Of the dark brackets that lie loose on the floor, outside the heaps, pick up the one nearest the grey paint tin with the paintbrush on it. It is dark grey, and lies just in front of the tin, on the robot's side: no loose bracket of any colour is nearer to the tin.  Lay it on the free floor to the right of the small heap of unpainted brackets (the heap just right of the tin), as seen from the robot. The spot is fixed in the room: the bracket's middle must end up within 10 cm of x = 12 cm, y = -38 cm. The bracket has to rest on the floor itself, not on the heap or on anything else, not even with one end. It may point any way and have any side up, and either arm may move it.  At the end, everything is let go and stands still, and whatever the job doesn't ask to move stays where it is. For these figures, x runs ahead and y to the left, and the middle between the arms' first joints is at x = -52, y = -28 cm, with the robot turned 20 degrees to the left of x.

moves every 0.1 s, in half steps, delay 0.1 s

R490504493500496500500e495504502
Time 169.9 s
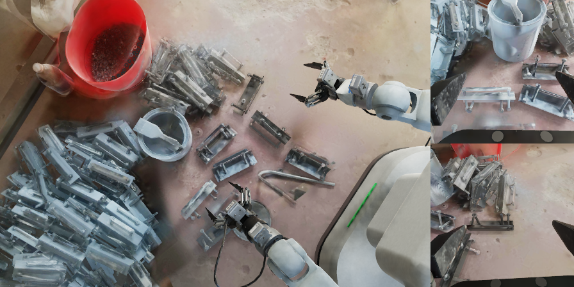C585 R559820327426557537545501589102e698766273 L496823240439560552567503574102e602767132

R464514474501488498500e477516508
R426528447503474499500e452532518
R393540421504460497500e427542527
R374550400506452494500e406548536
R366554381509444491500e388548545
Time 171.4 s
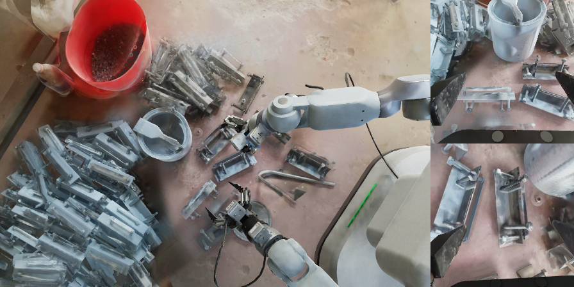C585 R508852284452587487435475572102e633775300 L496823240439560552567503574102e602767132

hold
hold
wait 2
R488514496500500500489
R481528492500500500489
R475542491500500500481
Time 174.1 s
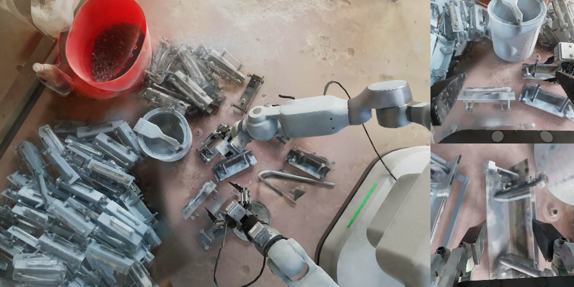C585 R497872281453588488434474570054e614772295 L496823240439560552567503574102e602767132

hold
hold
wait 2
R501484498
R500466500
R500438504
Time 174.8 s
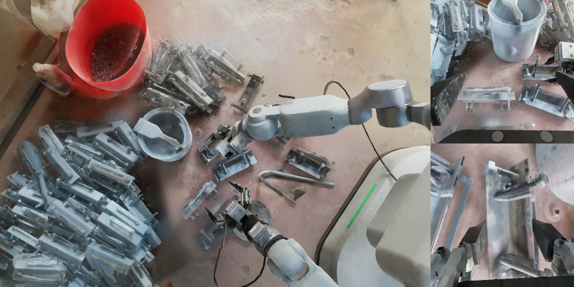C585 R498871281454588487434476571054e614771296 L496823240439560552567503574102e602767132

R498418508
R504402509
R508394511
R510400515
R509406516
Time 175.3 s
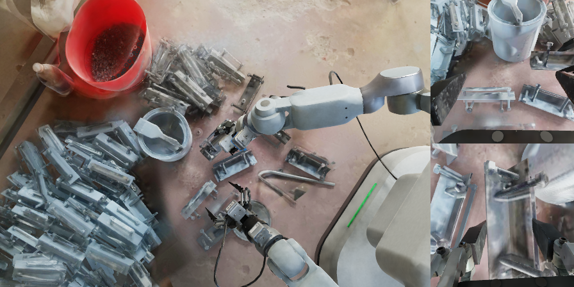C585 R501852283455588487434476571054e621771304 L496823240439560552567503574102e602767132

R501440514
R494472508
R495490504
R497494505
R497494505
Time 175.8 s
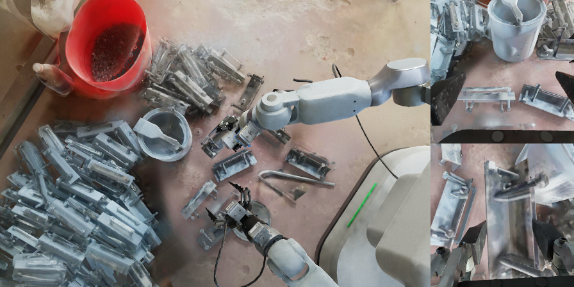C585 R502843284454588487433475570054e624769309 L496823240439560552567503574102e602767132

R497494505
R497494505
R498496504
R498498504
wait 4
R518498521502504501490
R538494540502508501490
R550496551500510500490
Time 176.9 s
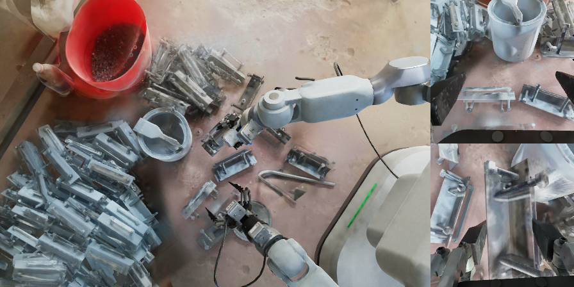C585 R504842288453588489435474572054e627769310 L496823240439560552567503574102e602767132

R549496549498508499490
R545496551498508499490
R527498530
R527498530499506502490e532510490
R536496539499506502490e542512488
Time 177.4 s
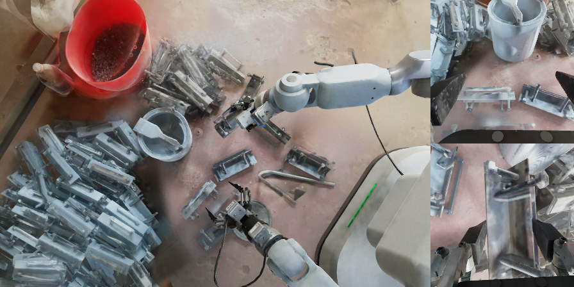C585 R514841300452588493440474576054e638769314 L496823240439560552567503574102e602767132

R544500557498510499490
R525500534498506499490
R522498532500506500490
R530498541497506501490e532506492
R541500563500508500490e539504491
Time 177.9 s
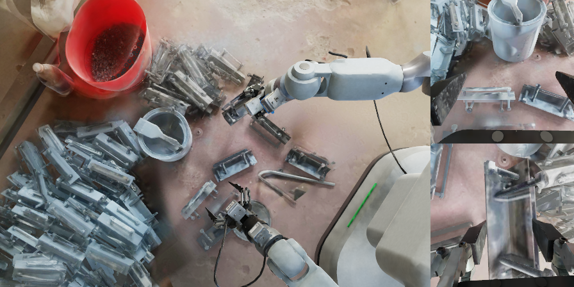C585 R521840311452588495445474579054e646769314 L496823240439560552567503574102e602767132

R541502564500510500490
R538502561500510500490
R535502562498510499490
R520502535
R521504538500506500490e515508485
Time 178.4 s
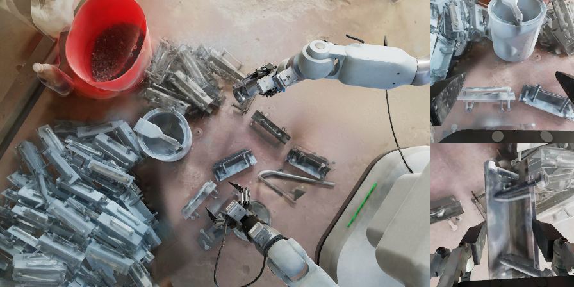C585 R530840327452588499452474584054e654769314 L496823240439560552567503574102e602767132

R529508547499506502490e518508483
R536508564498510499490
R524506540498506499490
R521506538500506500490
R527510548498508499490e509504491
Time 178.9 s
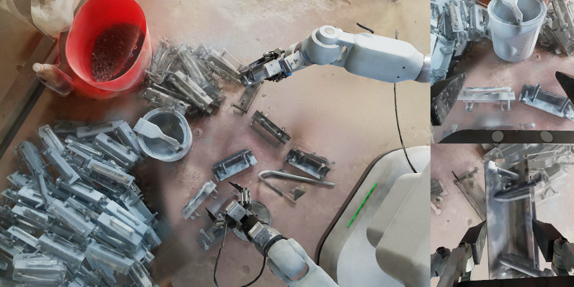C585 R535840339451587502457474586054e657769314 L496823240439560552567503574102e602767132

R536514569499510497490e508504493
R520508543500508500490
R520512535500506500490
R526518550498506499490
R533520570498510499490
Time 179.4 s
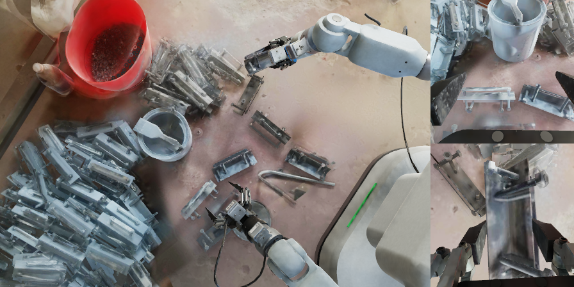C585 R541842351452587505462474589054e658769313 L496823240439560552567503574102e602767132

R520510547500508500490e498504495
R515516540500506500490e493506492
R517530541497506501490
R528538558498510499490
R522546552500508500490
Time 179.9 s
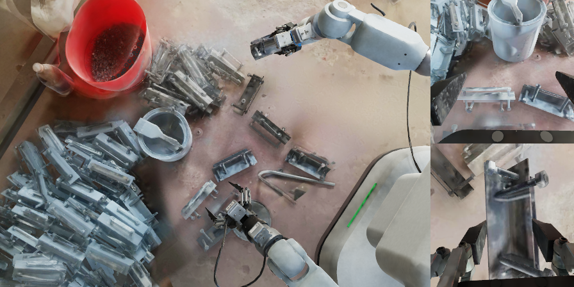C585 R546847364452588508468475591054e657769313 L496823240439560552567503574102e602767132

R515558540
R514566530
R509542516
R504538505
R497540501
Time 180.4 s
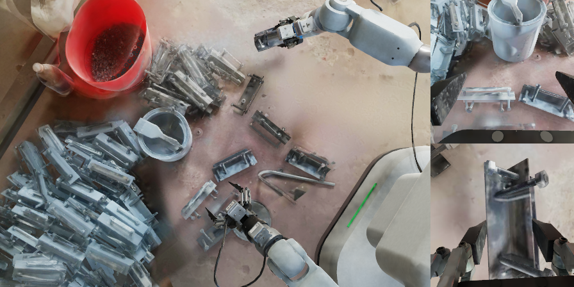C585 R550859374453588509470474592054e653769314 L496823240439560552567503574102e602767132

R502544496
R504538500
R501524498
R499520497
R496518498
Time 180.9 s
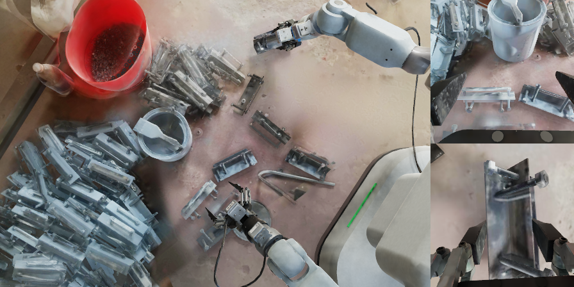C585 R550867374453588509470474592054e649770314 L496823240439560552567503574102e602767132

R497518496
R499518497
R499516497
R500514496
R497514496
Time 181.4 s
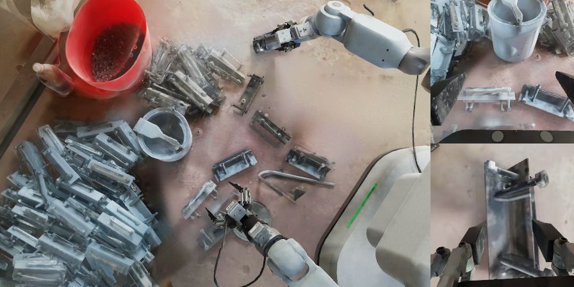C585 R550870374453588509470474592054e647770313 L496823240439560552567503574102e602767132

R499510497
R499504497
hold
R499502497
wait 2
R499500497500498500527
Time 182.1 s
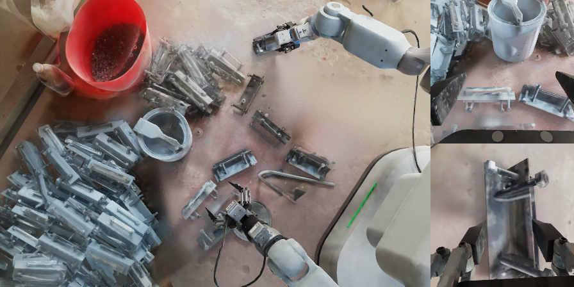C585 R550872374453588509470474592054e646770313 L496823240439560552567503574102e602767132

R499500497500498500527
R500500500500500500524
R504504497500500500508
R504504497
R504504497
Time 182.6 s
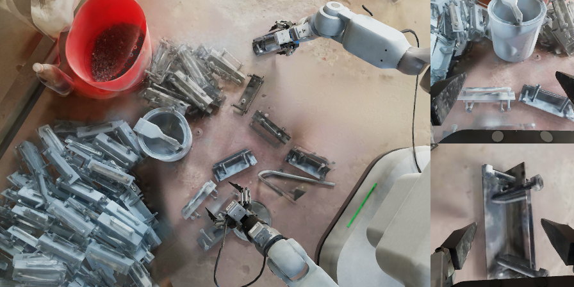C585 R549871374452587509470474592080e646770313 L496823240439560552567503574102e602767132

hold
hold
R511486497
R519470494
R529446497
R533430497
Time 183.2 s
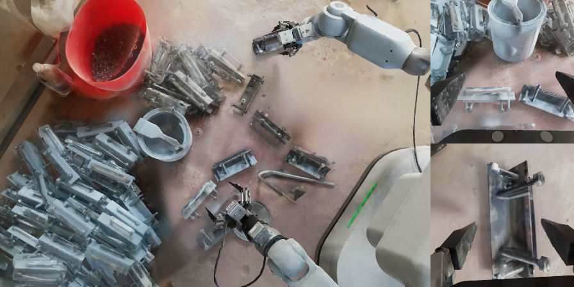C585 R552868373452588509470475592080e651770313 L496823240439560552567503574102e602767132

R536420496
R538418493
R531430494
R525442495
R514468496
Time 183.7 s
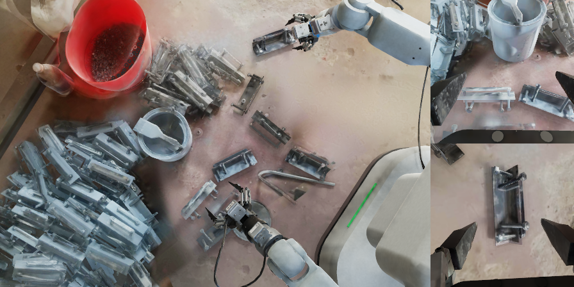C585 R561850371452587509470474592080e666767313 L496823240439560552567503574102e602767132

R504488500
hold
hold
hold
hold
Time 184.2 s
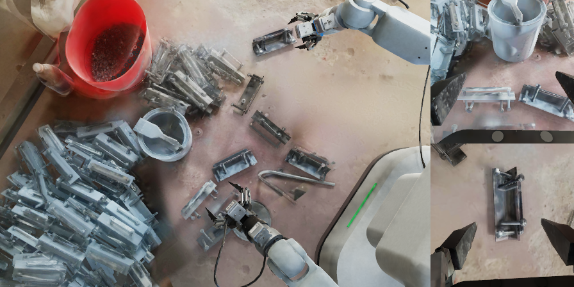C585 R562848371452587509470474592080e669766313 L496823240439560552567503574102e602767132

hold
hold
hold
hold
hold
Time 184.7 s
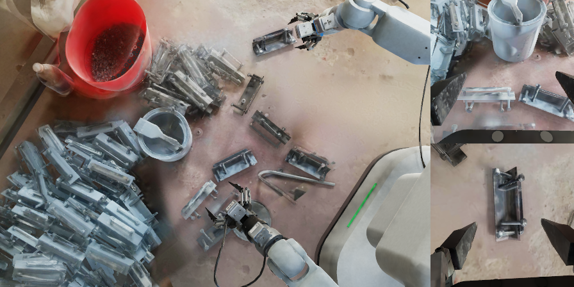C585 R562848371452587509470474592080e669766313 L496823240439560552567503574102e602767132

hold
hold
hold
hold
hold
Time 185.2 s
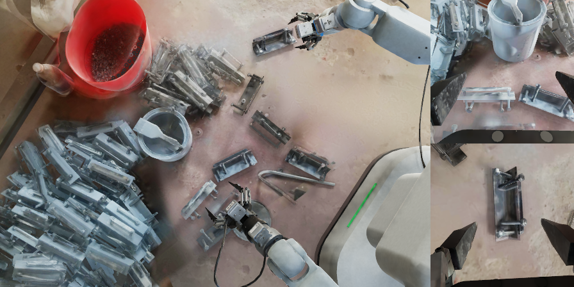C585 R562848371452587509470474592080e669766313 L496823240439560552567503574102e602767132

done
